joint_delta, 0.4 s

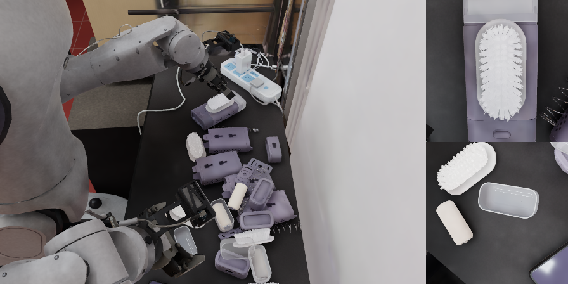R joints -115 -64 96 -137 -46 -9 68, 275 -164 149, 43 51 -74, 47 -83 -30, 121. L joints 88 -100 -93 -115 105 23 -75, 396 307 109, 46 29 -84, 53 -85 -1, 98. Camera 314 -449 753, 5 64 -76, 100 -8 0

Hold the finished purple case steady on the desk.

R500503499500501502498500 L485507493524485499487499
